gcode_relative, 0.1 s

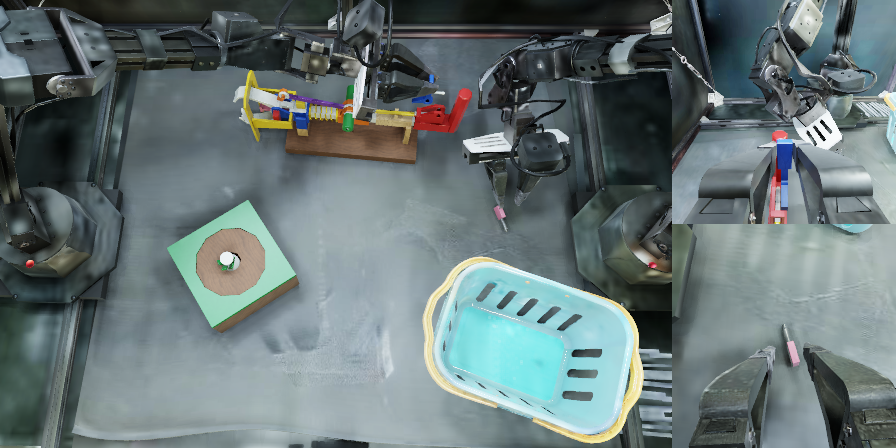R 68 -264 54, -67 -10 -74, -14 99 0, 20. L 196 -122 190, -10 -98 -18, -100 10 3, 11. Camera -248 -5 862, 32 2 -95, 2 -100 -2

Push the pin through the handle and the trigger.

T1 G91 G1 X0.0 Y0.0 Z0.0 A0.0 B0.0 C0.0 S19.2
T2 G91 G1 X-0.1 Y-0.5 Z0.4 A0.0 B0.0 C0.0 S0.0
